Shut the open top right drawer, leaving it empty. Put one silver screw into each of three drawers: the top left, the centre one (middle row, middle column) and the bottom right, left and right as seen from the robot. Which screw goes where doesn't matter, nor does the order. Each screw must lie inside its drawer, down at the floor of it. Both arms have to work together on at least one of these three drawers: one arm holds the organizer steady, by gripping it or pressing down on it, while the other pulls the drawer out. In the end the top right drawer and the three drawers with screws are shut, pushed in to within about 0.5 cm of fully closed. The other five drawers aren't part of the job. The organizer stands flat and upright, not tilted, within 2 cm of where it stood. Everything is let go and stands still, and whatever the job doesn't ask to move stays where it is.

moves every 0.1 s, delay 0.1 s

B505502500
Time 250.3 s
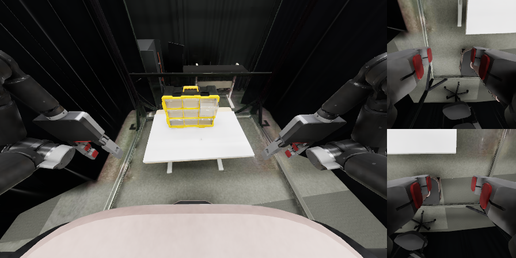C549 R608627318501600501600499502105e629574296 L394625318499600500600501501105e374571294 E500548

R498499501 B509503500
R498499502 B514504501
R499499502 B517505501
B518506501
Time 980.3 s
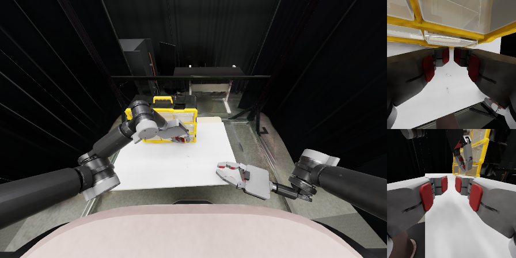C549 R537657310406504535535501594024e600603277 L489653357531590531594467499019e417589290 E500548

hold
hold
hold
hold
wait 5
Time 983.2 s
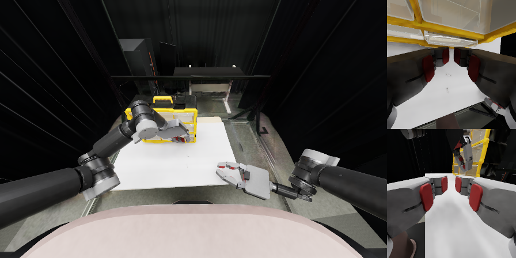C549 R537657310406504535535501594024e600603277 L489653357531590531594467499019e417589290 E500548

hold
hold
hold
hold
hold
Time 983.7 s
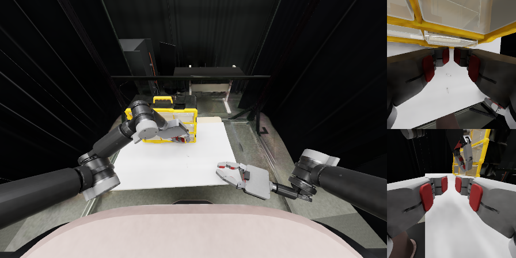C549 R537657310406504535535501594024e600603277 L489653357531590531594467499019e417589290 E500548

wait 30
L500500502
L500500502
L500500502
L500500503
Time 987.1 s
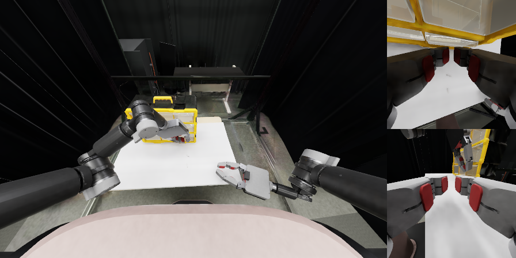C549 R537657310406504535535501594024e600603277 L489653357531590531595467500019e417589290 E500548

L500500503
hold
L500500502
L500500502
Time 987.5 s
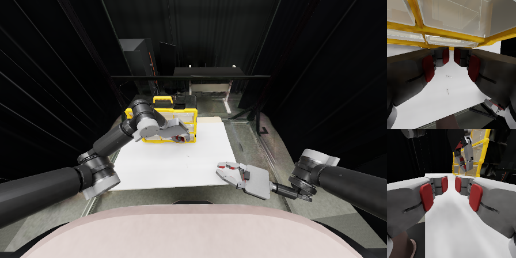C549 R537657310406504535535501594024e600603277 L489653358531590531595467500019e417588290 E500548

L500500502
L500499503
L500499503
L500500502
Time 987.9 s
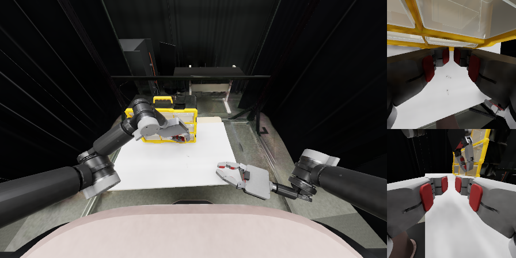C549 R537657310406504535535501594024e600603277 L489653359531590531594467499019e417588290 E500548

hold
hold
hold
hold
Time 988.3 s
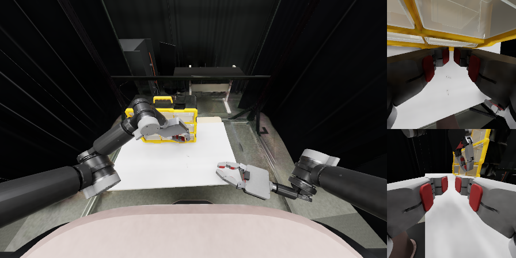C549 R537657310406504535535501594024e600603277 L489653359531590531594467499019e417587291 E500548

hold
hold
hold
hold
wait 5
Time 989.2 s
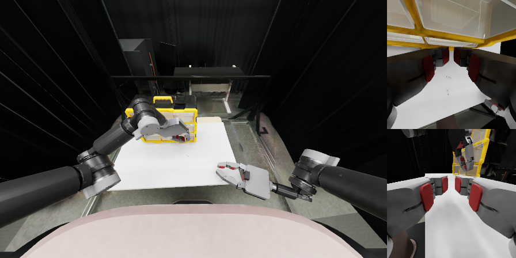C549 R537657310406504535535501594024e600603277 L489653359531590531594467499019e417587291 E500548

hold
hold
hold
hold
hold
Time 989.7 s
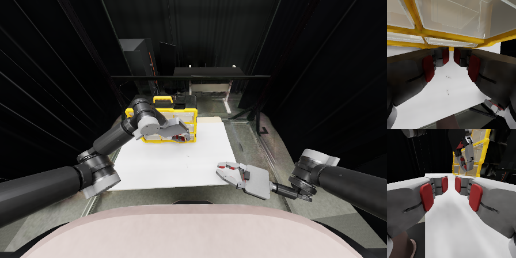C549 R537657310406504535535501594024e600603277 L489653359531590531594467499019e417587291 E500548

hold
hold
hold
hold
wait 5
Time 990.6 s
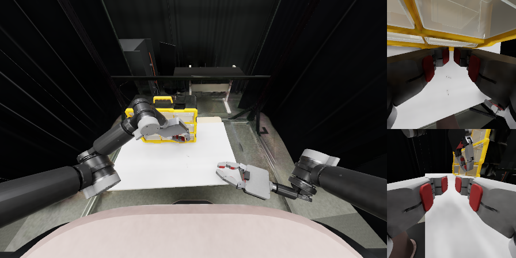C549 R537657310406504535535501594024e600603277 L489653359531590531594467499019e417587291 E500548

hold
hold
hold
hold
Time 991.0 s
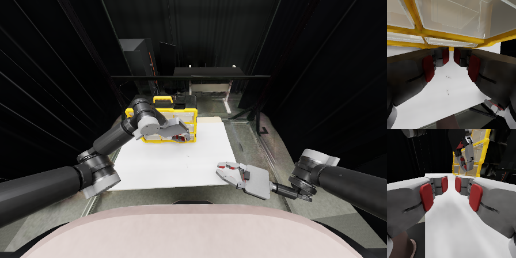C549 R537657310406504535535501594024e600603277 L489653359531590531594467499019e417587291 E500548

hold
hold
hold
hold
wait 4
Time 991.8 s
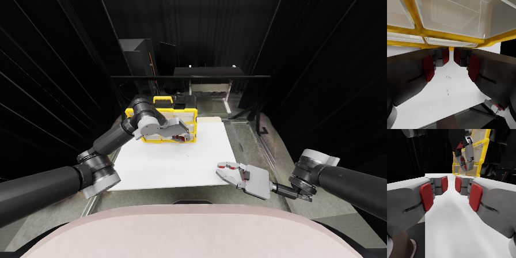C549 R537657310406504535535501594024e600603277 L489653359531590531594467499019e417587291 E500548

hold
hold
hold
hold
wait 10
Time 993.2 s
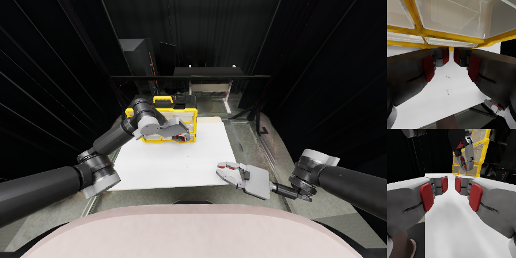C549 R537657310406504535535501594024e600603277 L489653359531590531594467499019e417587291 E500548

hold
hold
hold
hold
hold
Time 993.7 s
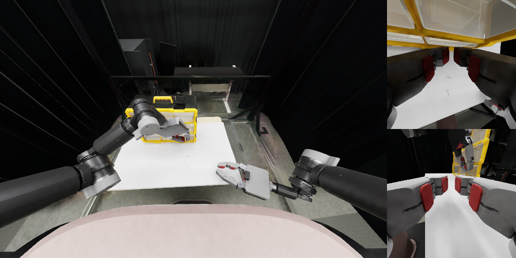C549 R537657310406504535535501594024e600603277 L489653359531590531594467499019e417587291 E500548

hold
hold
hold
hold
hold
